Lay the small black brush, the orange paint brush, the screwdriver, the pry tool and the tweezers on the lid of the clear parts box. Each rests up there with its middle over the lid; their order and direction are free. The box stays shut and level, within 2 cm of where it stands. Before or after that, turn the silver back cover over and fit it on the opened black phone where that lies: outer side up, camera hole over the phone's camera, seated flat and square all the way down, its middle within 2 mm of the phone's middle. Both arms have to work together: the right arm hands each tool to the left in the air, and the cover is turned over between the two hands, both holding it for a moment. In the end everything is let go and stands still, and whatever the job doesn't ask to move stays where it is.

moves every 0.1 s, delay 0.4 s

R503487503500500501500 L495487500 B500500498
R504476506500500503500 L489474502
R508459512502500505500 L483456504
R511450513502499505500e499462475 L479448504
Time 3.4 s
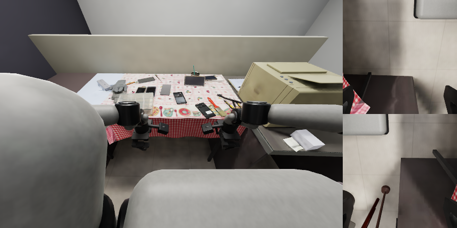C545 R560617318500600497501503600089e615529267 L470616318499600500500500400089e415527266

R513447512501500505500e496461473 L477444502e506456463
R514446516502501505500 L476445502e509460462
R514448514501500505500 L475443505501498500500
R513450514501500505500 L476443506
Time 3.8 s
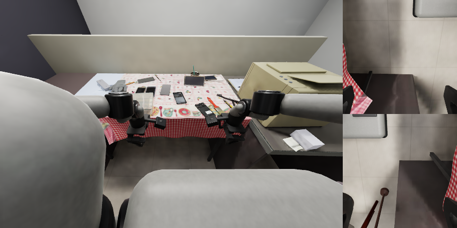C545 R561609321496600498500502600089e616524263 L468608319500600500499500400089e414522261

R510460510501501504500 L480457502
R507471507501500504500 L484469501
R502486502 L491483501
R501496501 L495494500
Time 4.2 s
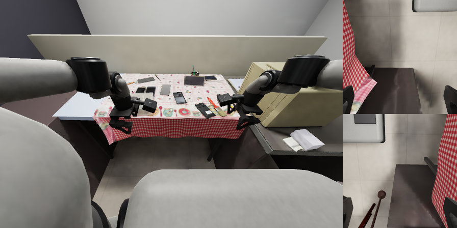C545 R566585327487599499499501600089e615510253 L460583319501600500498500400089e417507247

L498499499
R498500499 L498499499
R498500499 L498499499
R498500499 L498499499
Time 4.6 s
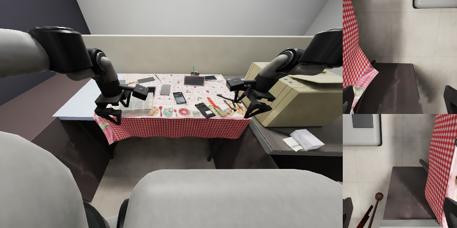C545 R569575330483599501500499600089e614507249 L455573320500600500498500400089e418503241

L498499499
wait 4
B505500500
B510499500
B514499500
B518498500
B519498500
B519497500
